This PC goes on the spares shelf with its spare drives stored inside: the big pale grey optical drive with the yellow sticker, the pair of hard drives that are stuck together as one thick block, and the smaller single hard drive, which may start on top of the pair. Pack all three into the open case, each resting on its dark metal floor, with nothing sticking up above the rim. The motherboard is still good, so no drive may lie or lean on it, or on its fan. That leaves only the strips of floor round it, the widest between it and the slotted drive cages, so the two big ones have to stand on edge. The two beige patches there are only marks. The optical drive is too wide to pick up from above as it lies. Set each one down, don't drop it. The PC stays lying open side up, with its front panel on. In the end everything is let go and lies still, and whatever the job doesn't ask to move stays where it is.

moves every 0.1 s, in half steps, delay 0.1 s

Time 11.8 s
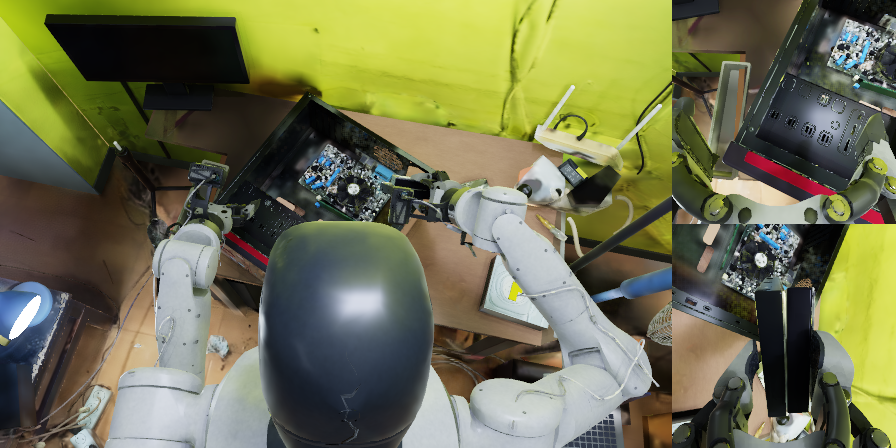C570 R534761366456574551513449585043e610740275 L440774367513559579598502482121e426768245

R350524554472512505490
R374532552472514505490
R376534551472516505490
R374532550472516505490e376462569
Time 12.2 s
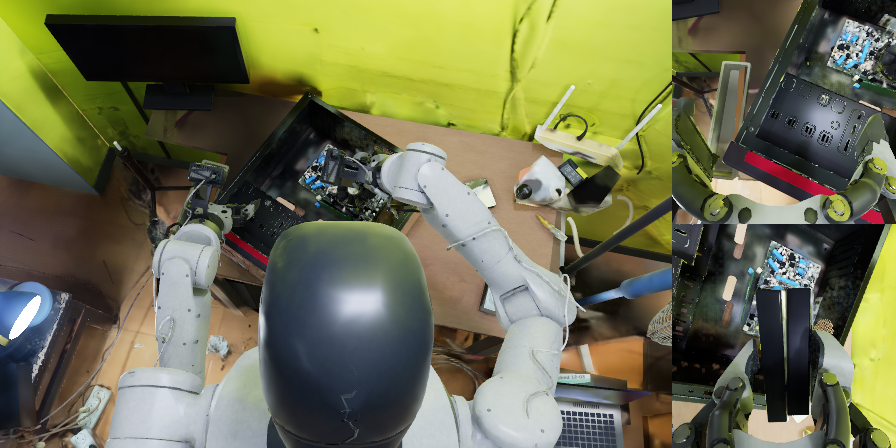C570 R506768378460583539526470592043e583741300 L440774367513559579598502482121e426768245

R379538543472518503490e377454557
R385540543474520502490
R396556522478520502490
R406570504480522502490
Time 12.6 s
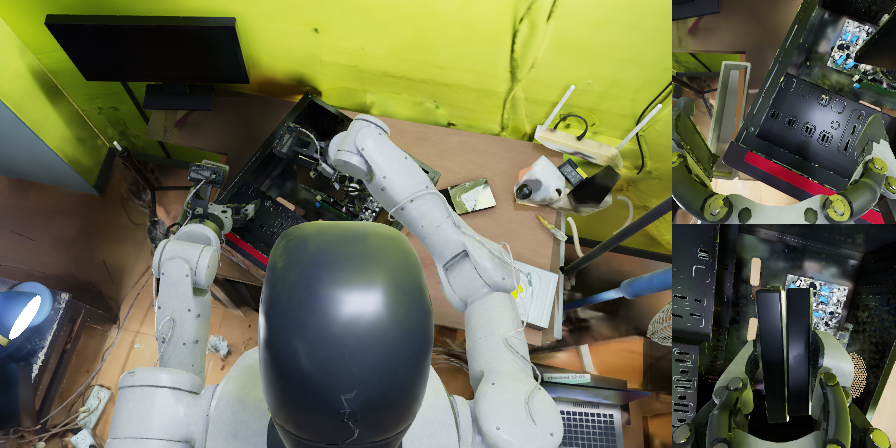C570 R482780387464589527544491589043e557735310 L440774367513559579598502482121e426768245

R428580484484520499490
R447578473490518499490
R466560475494512499490
R478542480494506499490
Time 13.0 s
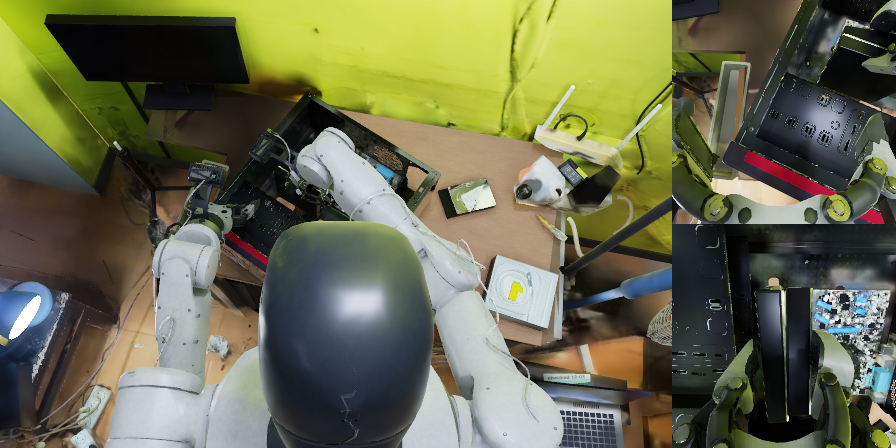C570 R472794384468591524556498583043e544734309 L440774367513559579598502482121e426768245

R487516493
R492504497
R496498500
hold
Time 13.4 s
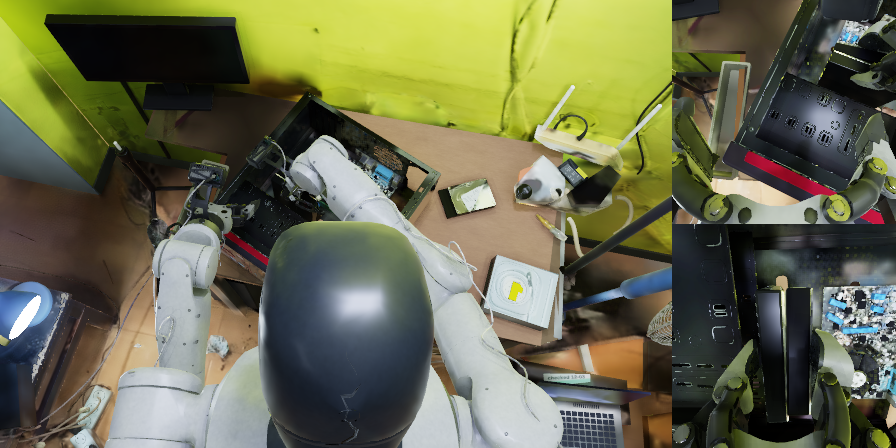C570 R470798382468592523559500581043e541735308 L440774367513559579598502482121e426768245

hold
hold
hold
hold
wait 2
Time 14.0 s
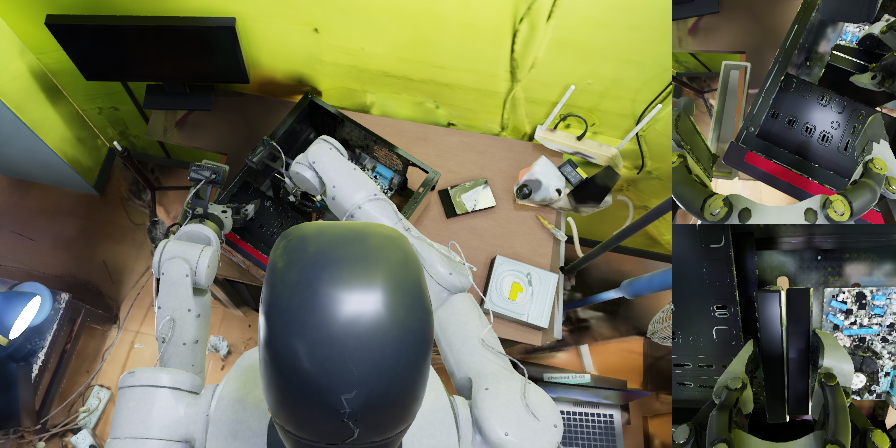C570 R470797382468592523558500582043e540735307 L440774367513559579598502482121e426768245

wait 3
R494510505504500502490
R491520511507500505490
R491532507505500506490
R492538503502500504490
R494534499
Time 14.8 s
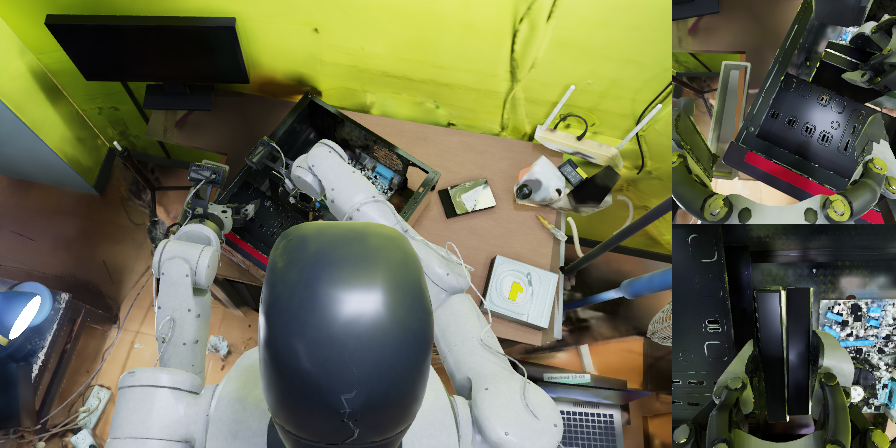C570 R468801385465590527558498582043e540735307 L440774367513559579598502482121e426768245

R496530496500500500490
R498522498
R502520496
R507520493
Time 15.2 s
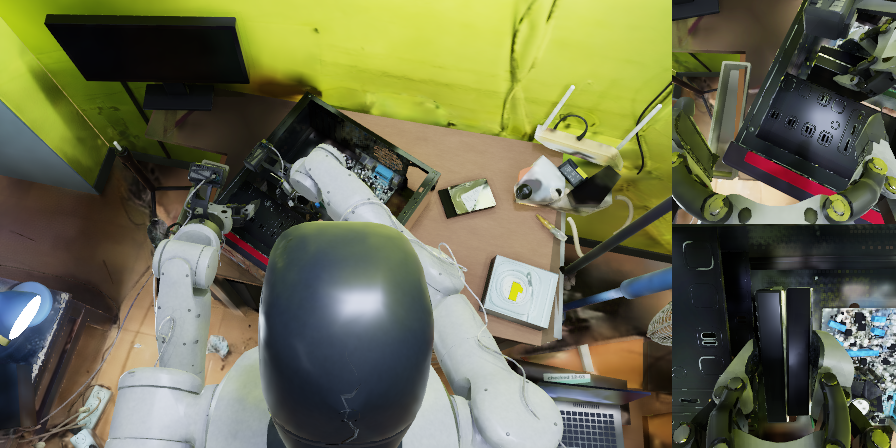C570 R466804386463589529557497582043e537735306 L440774367513559579598502482121e426768245

R509520491
R509520491
R509520491
R509520491
R509520491
R509520491
R509520491
R509520491
R509520491
R506510497500500498514
R502498502502500500514
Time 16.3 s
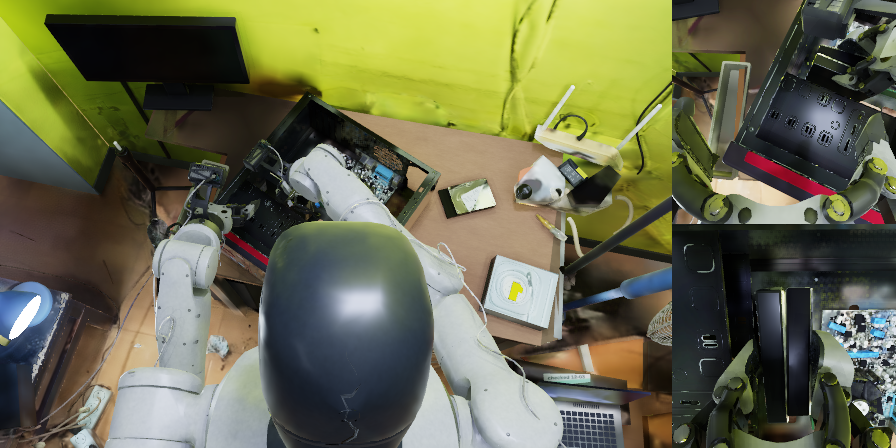C570 R466804386463588529557497582044e537735306 L440774367513559579598502482121e426768245

R504498500500500500511
R510502495
R515490493
R513474491
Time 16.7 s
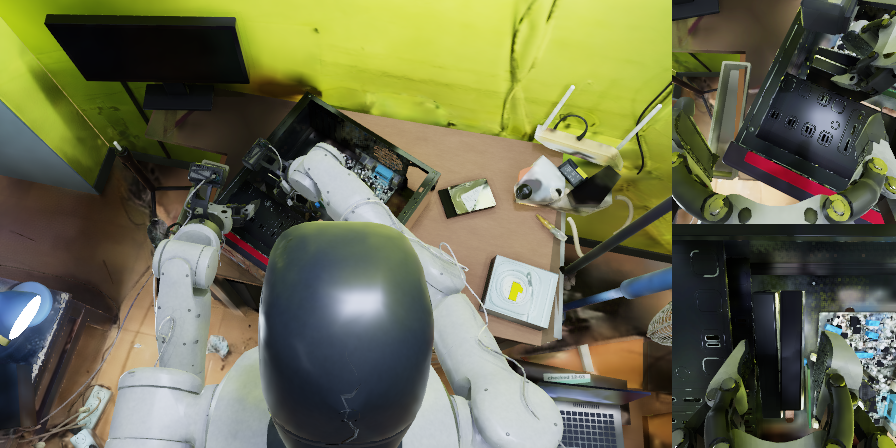C570 R466801386463588530557495582056e538735307 L440774367513559579598502482121e426768245

R522458494499516488500
R532446497502532476500
R559444507507536485500
R584452515510536495500
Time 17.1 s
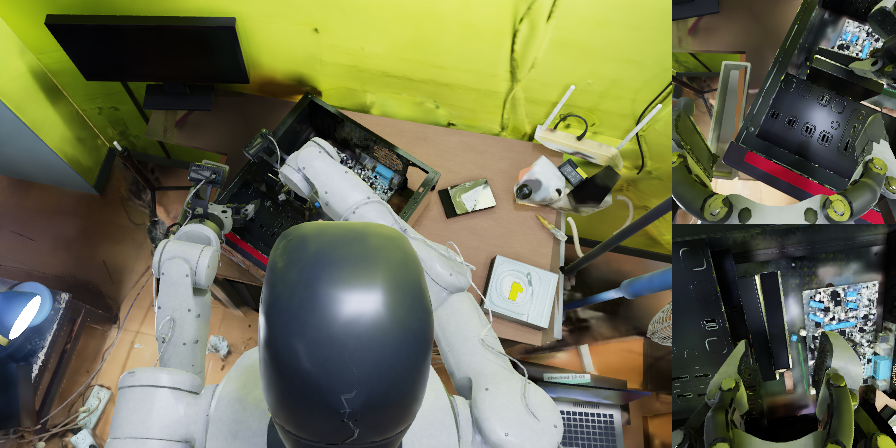C570 R471790386477590536568489572056e543735308 L440774367513559579598502482121e426768245

R620476521509532507491
R627482523510524517491e625536487
R637488524508522521489e628534476
R639488524510520521494
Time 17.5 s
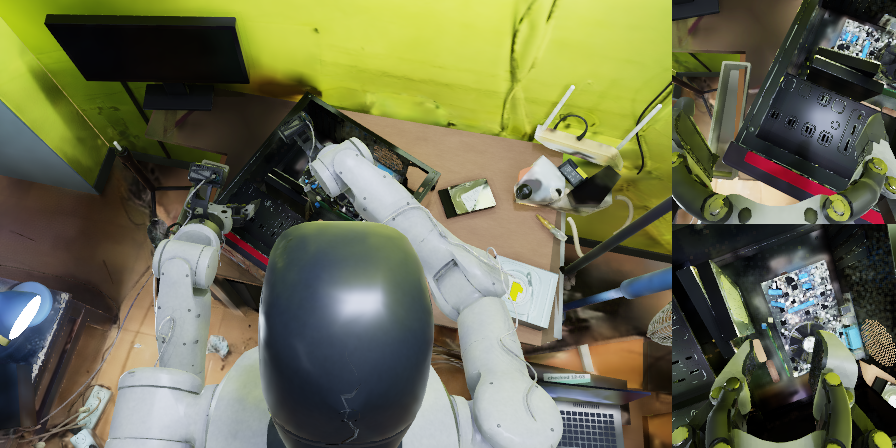C570 R491781391478585548582490556047e560740307 L440774367513559579598502482121e426768245

R626492519508518519493
R612498514505516516495
R577502509503512512500
R552508501501508506500
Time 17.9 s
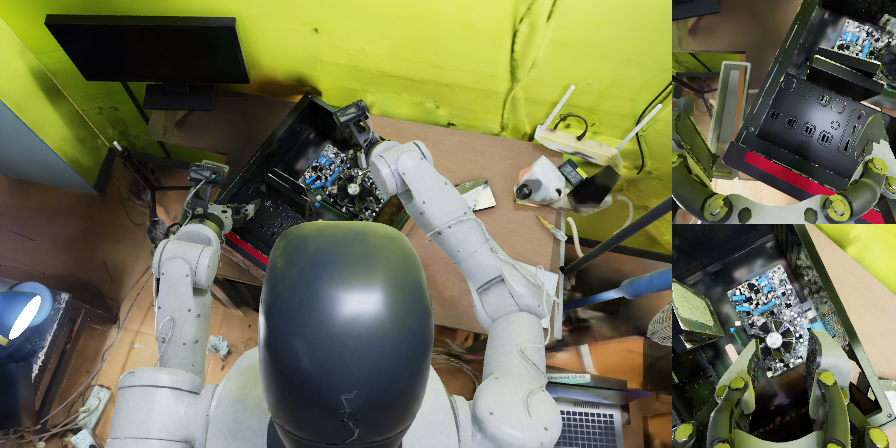C570 R513776396472577557589498546039e578744301 L440774367513559579598502482121e426768245

R526512496
R514514495
R505514493
R505514493
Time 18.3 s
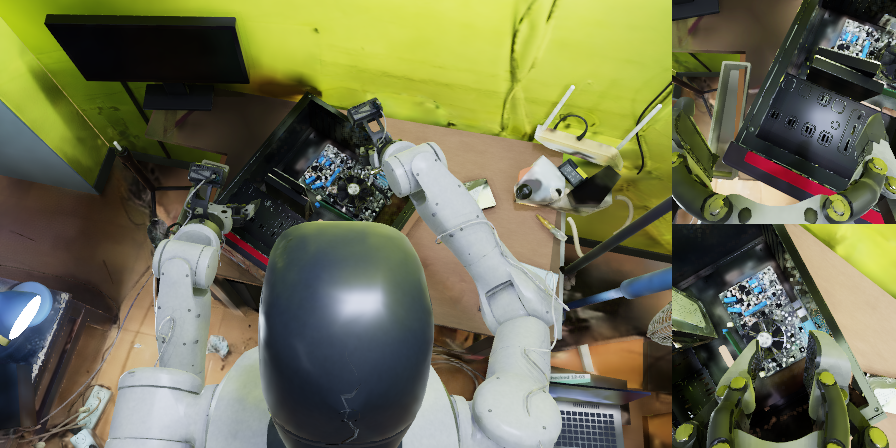C570 R517775397472576559590499545038e581745299 L440774367513559579598502482121e426768245

R505514493
R504512496
R502506498
R502504498
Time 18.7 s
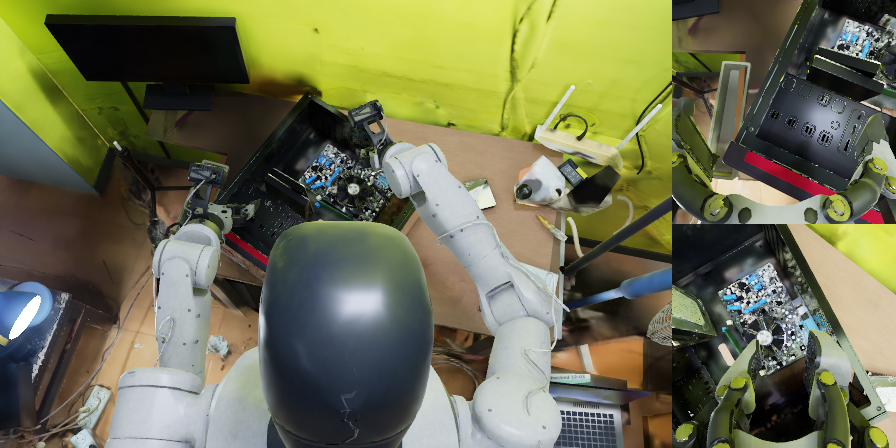C570 R517777396472576558590499544038e581745298 L440774367513559579598502482121e426768245

hold
hold
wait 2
R518502502498502502500
R534504503498504502500
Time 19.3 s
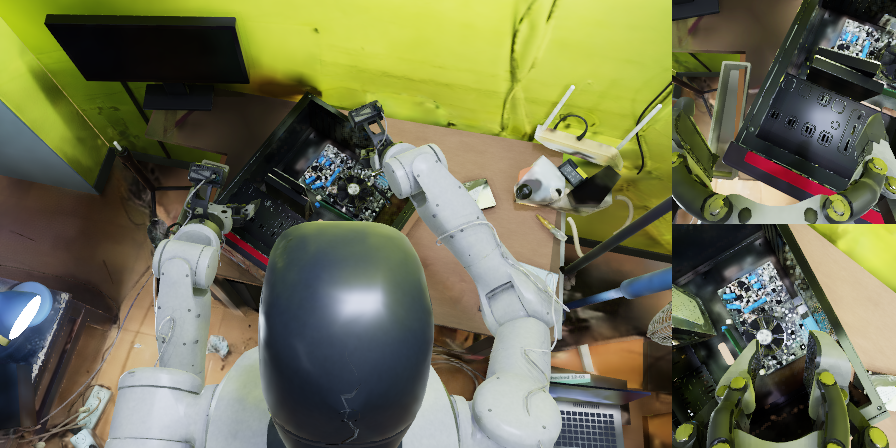C570 R518777396472577557590500544038e583745297 L440774367513559579598502482121e426768245

R577506509498510502492
R603508511498514504492
R626510515498516504489
R628510513498514502493
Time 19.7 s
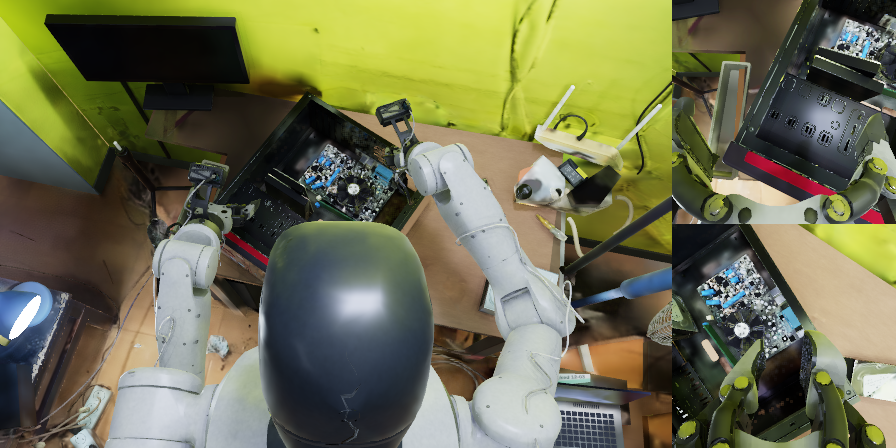C570 R536779398474577558593504537028e590745294 L440774367513559579598502482121e426768245

R630516512498516502491
R625524511496518502494
R619542505494520503491e520508474
R611554504494520501494e512512477
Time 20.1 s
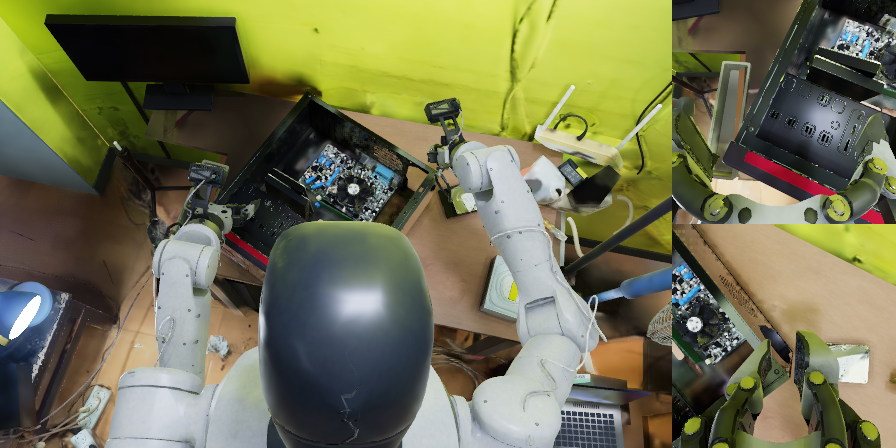C570 R558782400478578559596506527018e596745289 L440774367513559579598502482121e426768245

R592574498494518499493
R580586493494518497500
R561598486491518495500
R547604486491516495500
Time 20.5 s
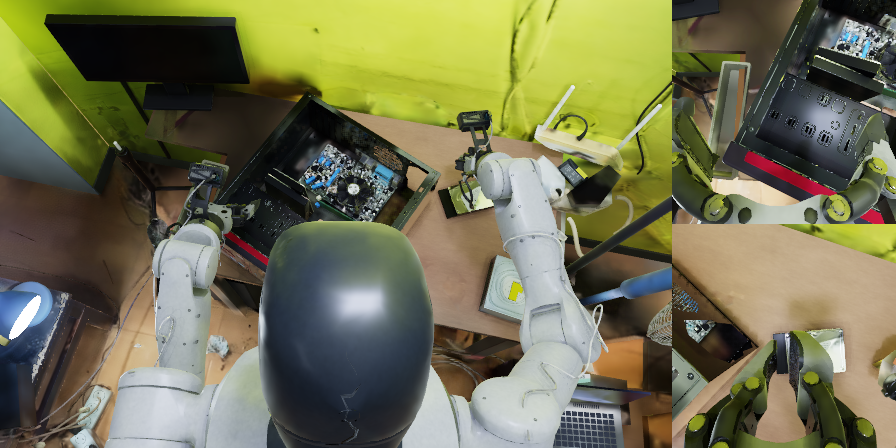C570 R576797400487580559599506514010e597747285 L440774367513559579598502482121e426768245

R531608485491514495500
R526612482491514495500
R520604482491512495500
R518596482491512495500
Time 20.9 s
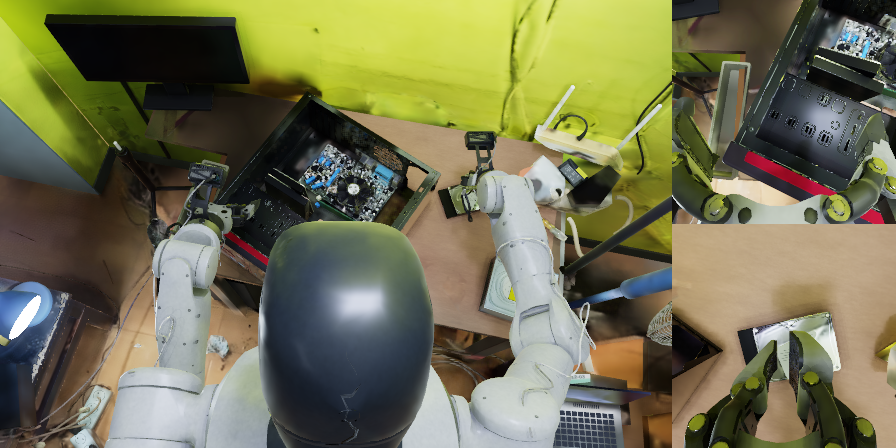C570 R585821397498584555600502501010e593751285 L440774367513559579598502482121e426768245

R511566491496508496491
R503540494498504498491
R500514500
R498502502
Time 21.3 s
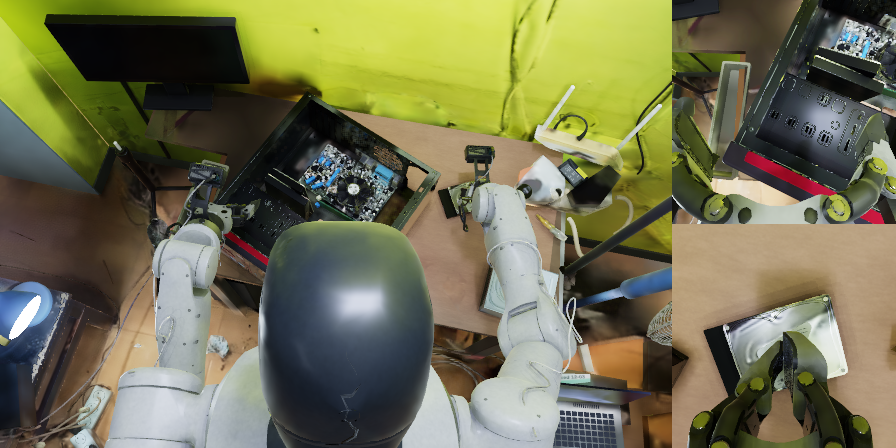C570 R587830395501585553600500497000e589753286 L440774367513559579598502482121e426768245

R496498504e490504501
R496498504e490504501
R496500500
hold
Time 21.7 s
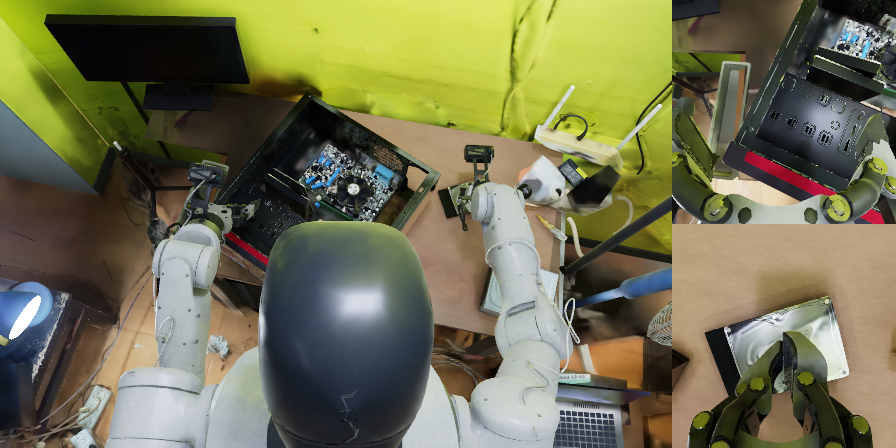C570 R587830395501585553600500497000e588753286 L440774367513559579598502482121e426768245

hold
hold
hold
hold
hold
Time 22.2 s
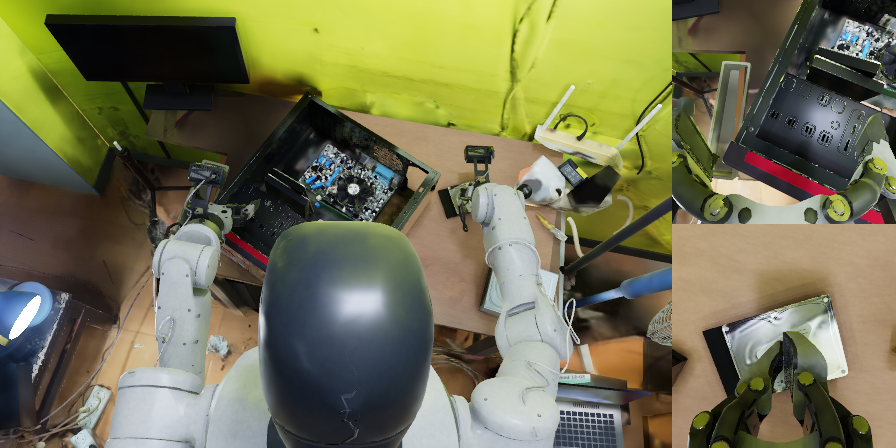C570 R587830395502585553600500497000e588753286 L440774367513559579598502482121e426768245

hold
R498508500
R498520502
R500522504
R501516506
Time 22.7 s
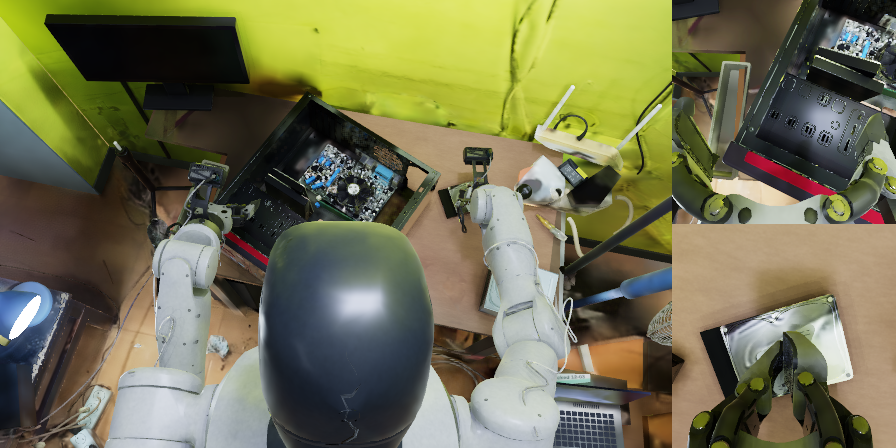C570 R587833395501585553600500497000e587754286 L440774367513559579598502482121e426768245

R495506484
R490506459498502498500
R488510439498504498500
R486512431
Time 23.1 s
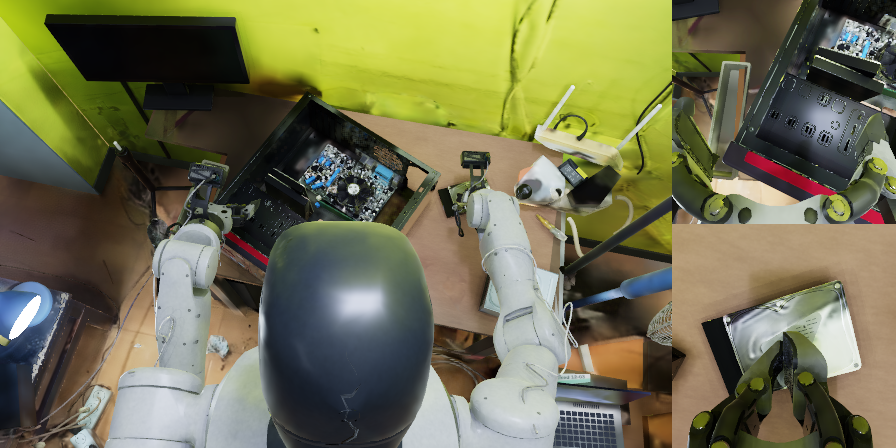C570 R585833390503584553600499495000e589756282 L440774367513559579598502482121e426768245

R486514439
R486518437498502500500
R485520427
R484518437496502502500
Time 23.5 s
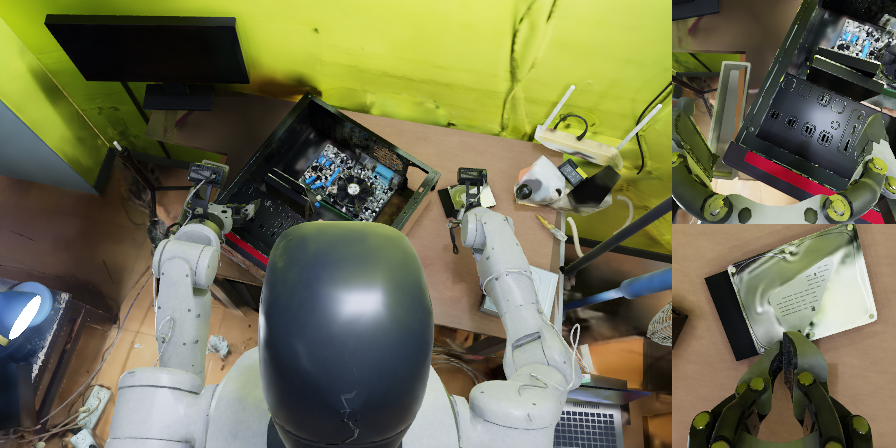C570 R582834380504584554600499494000e593759272 L440774367513559579598502482121e426768245

R484514439
R483506441500504500500
R483510445
R481510445500502500500
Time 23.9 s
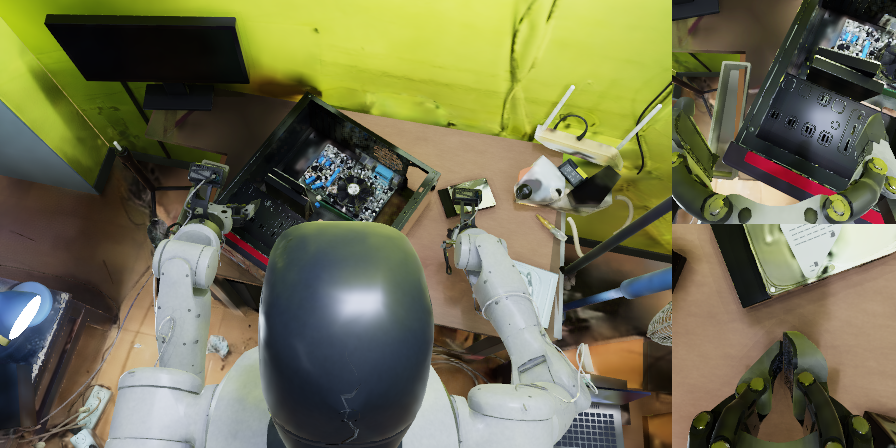C570 R577837367504585552600500492000e596761261 L440774367513559579598502482121e426768245

R483506441e501508448
R483508445500502500500e500508454
R481510443498504500500
R478508440500504500500
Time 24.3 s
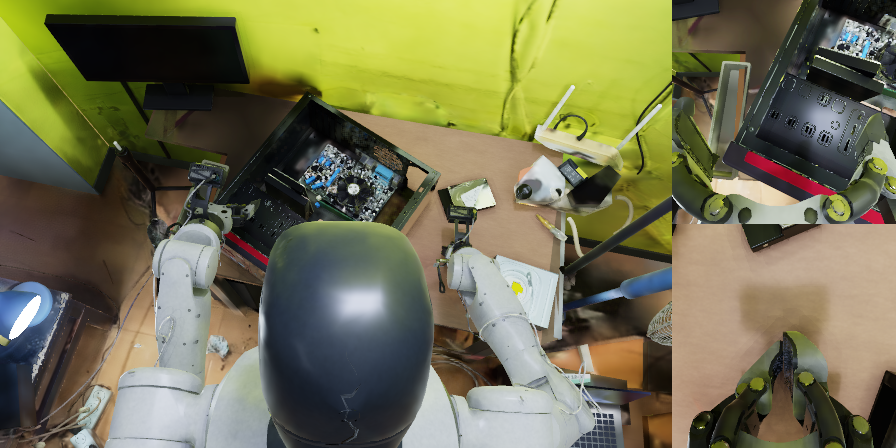C570 R574838357506585553599500490000e596762253 L440774367513559579598502482121e426768245

R481510447
R481512442498502500500
R478512430
R480516438496502500500
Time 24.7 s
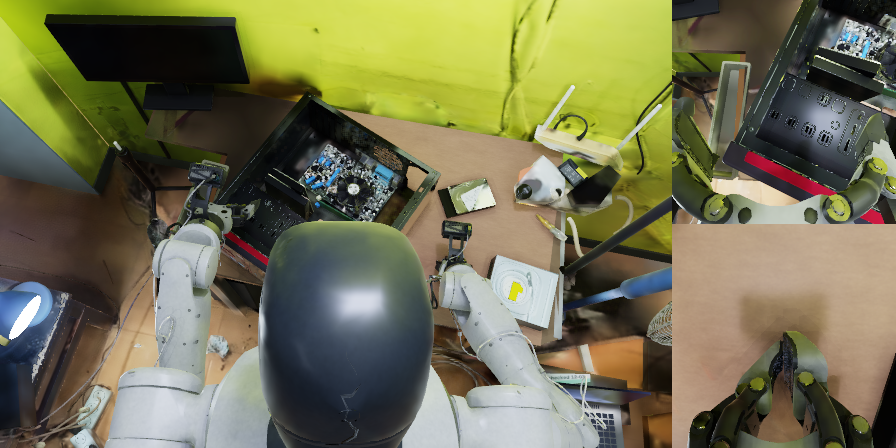C570 R570838348507584554599500487000e597762245 L440774367513559579598502482121e426768245

R480516434
R477516424494504501500
R477514426494502501500e489498449
R478516436e486500453
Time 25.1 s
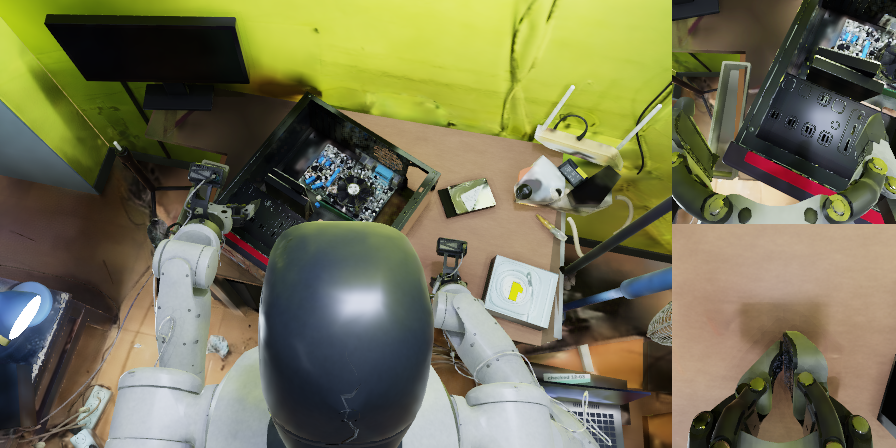C570 R567838337509583554599499485000e597761237 L440774367513559579598502482121e426768245

R479520444494502503500
R482522451494504503500
R484522453494502503500
R481528442492504503500e483502463
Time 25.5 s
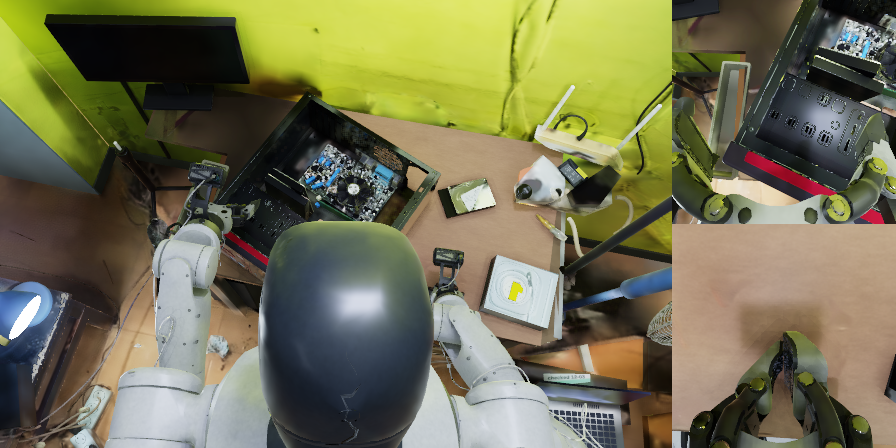C570 R565838331510583555599499484000e596761231 L440774367513559579598502482121e426768245

R482524451492502503500
R481532447490502503500e477504468
R480528454490500503500e473506468
R482532451488500505500e478504474
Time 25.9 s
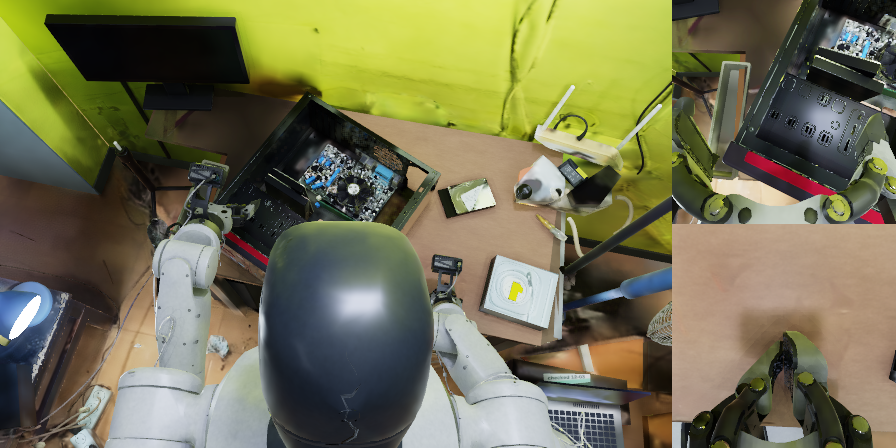C570 R564838329511582556599498484000e594761228 L440774367513559579598502482121e426768245

R482530455490502505500
R484526453488500503500
R486526455488500503500
R486524461488498503500
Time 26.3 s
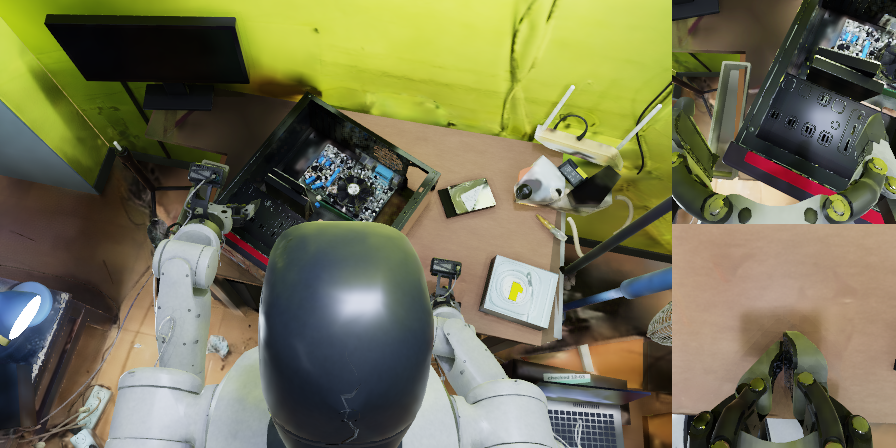C570 R563838327511582556598499482000e592762225 L440774367513559579598502482121e426768245

R489526467490498503500
R491524469490498501500e493500491
R500500500500500500500
R500500500500500500500
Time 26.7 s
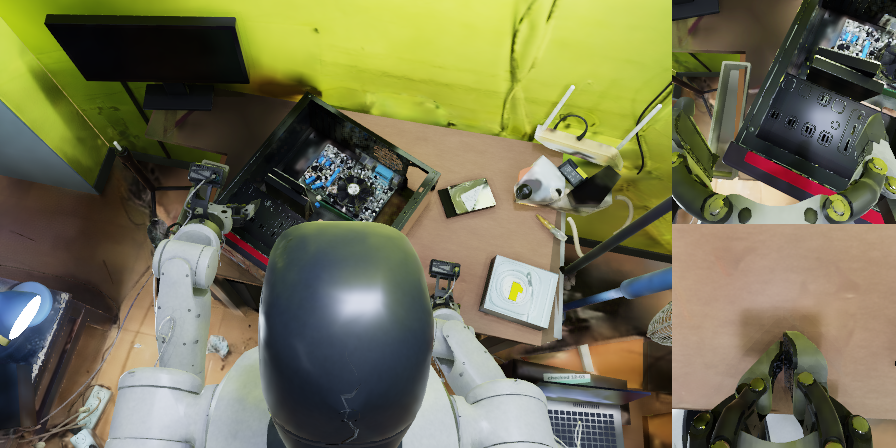C570 R562838326510582556599499483000e592761225 L440774367513559579598502482121e426768245

R500504496
R500504496
R500502496
R500504496
R500504496
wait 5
R498484502
R499464508
R507426537504498502514
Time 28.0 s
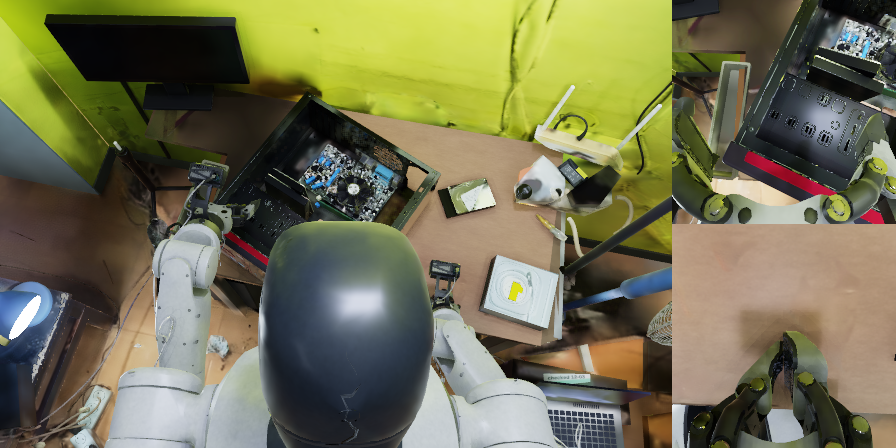C570 R562837325510583555599499483000e592761225 L440774367513559579598502482121e426768245

R516402563505496506509e516498527
R535416599503494516528e512506547
R549444622502494526522
R566462633500496526536
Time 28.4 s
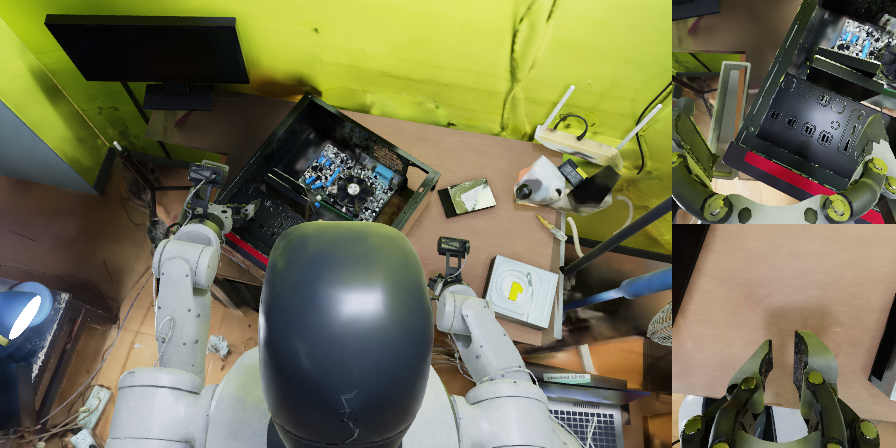C570 R564823337499584554599509489024e595761232 L440774367513559579598502482121e426768245

R568470632500496524525
R564478631503498516535
R562484629505502510523
R550498626508504497530
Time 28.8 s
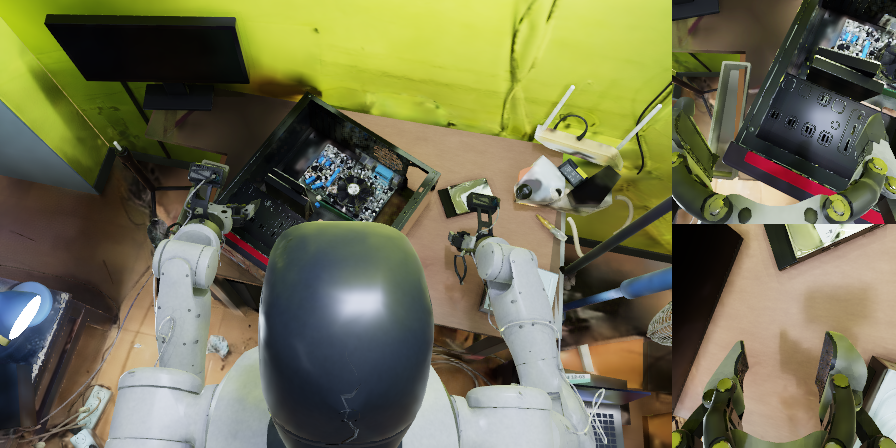C570 R576820362484584553597523493068e596762250 L440774367513559579598502482121e426768245

R543506625511504487519
R533518618512506475524
R535526615515510465516
R522528604515508465520
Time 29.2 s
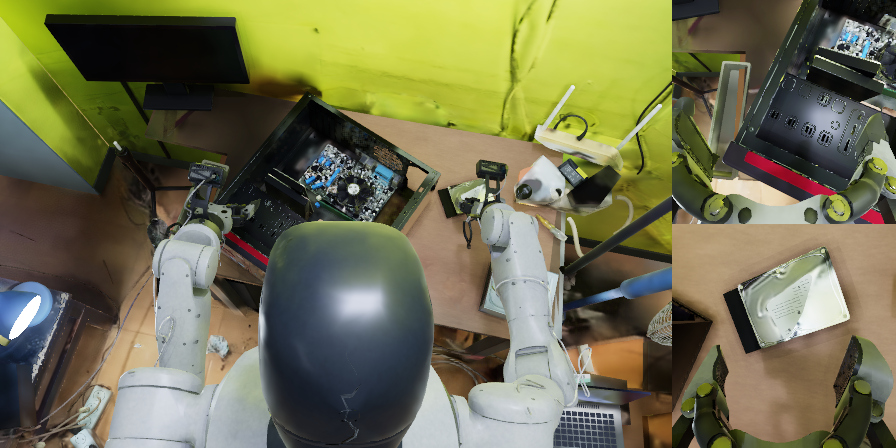C570 R587824385498581559599510490101e591761270 L440774367513559579598502482121e426768245

R519528595513508467512
R510518569510506475510
R502510546507504485505
R498500526503502494500
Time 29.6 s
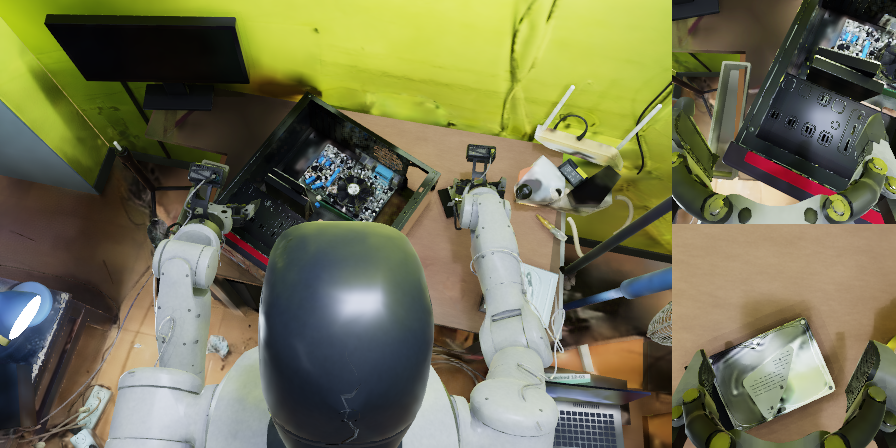C570 R591830402519573566598488485120e581758285 L440774367513559579598502482121e426768245

R497496510
R499494506
R500494504
R500494504
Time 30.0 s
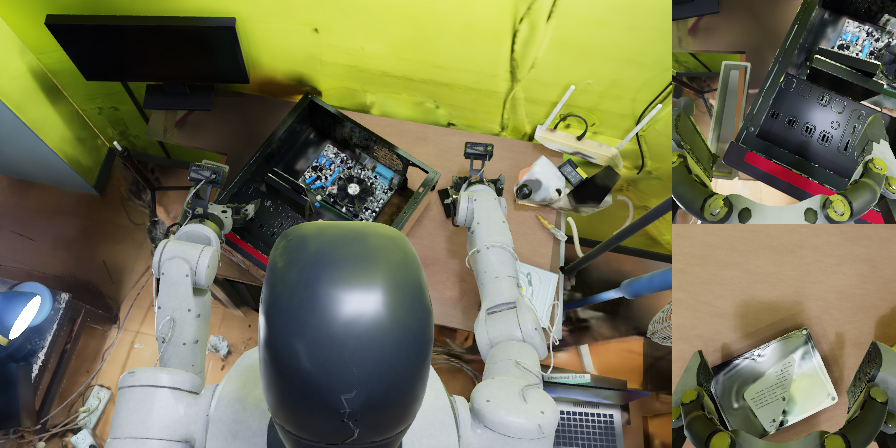C570 R591830403520573565598488484120e579757287 L440774367513559579598502482121e426768245

R499494506
R500494504
R500496502
hold
hold
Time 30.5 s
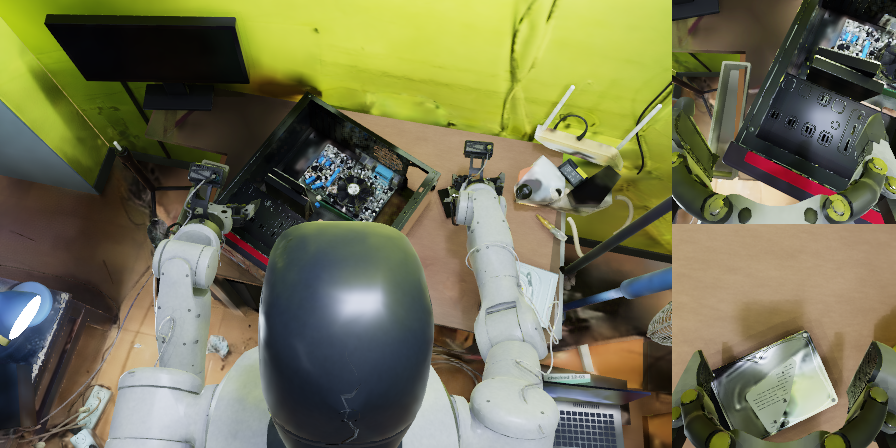C570 R591829403520573566598488484120e579757288 L440774367513559579598502482121e426768245

hold
R503516506502502500500
R503532512504504500500
R497536506
R494528503
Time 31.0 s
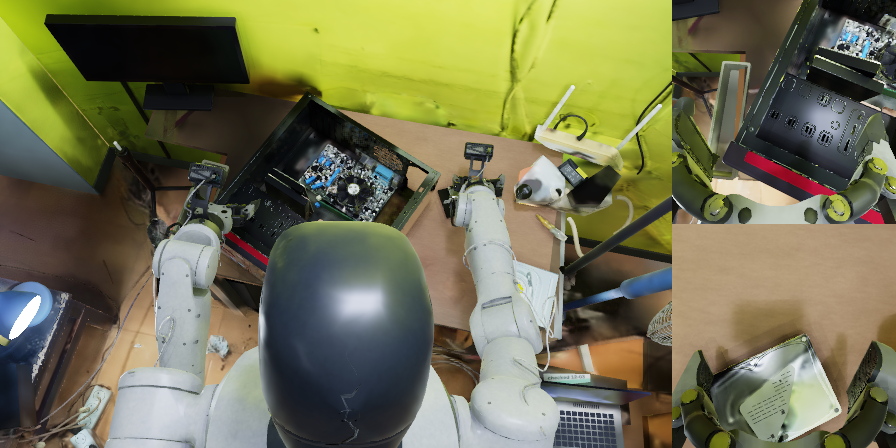C570 R592834404521571567598487482120e576755290 L440774367513559579598502482121e426768245

R496516502
R498510502
R501502488500504500500
R505500471498506500500
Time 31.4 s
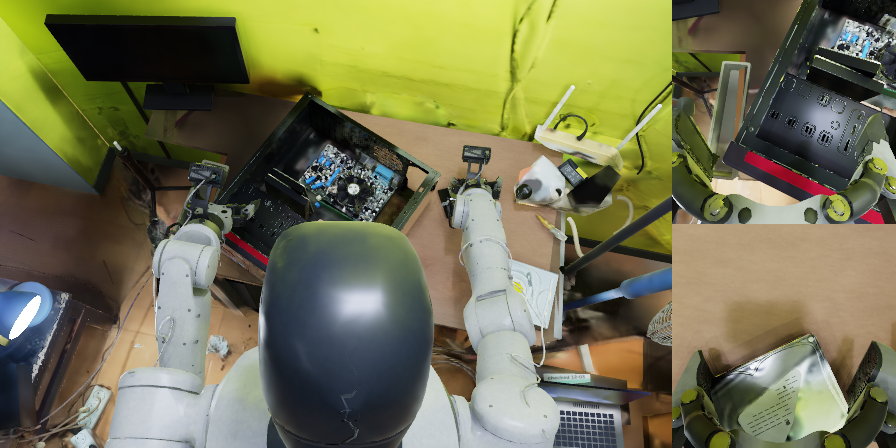C570 R592836404522572566597487481120e575755291 L440774367513559579598502482121e426768245

R510504455496504502500
R517508444494506503500
R523510440494510503500
R525512442494512503500
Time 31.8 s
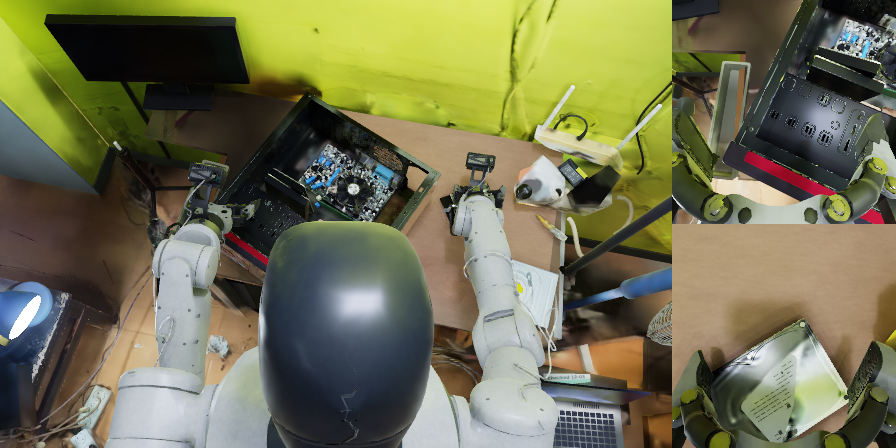C570 R594836396524573564597488477120e579760283 L440774367513559579598502482121e426768245

R527512441492514505500
R529514441492516505500
R526514449494514503500
R520514458494510503500
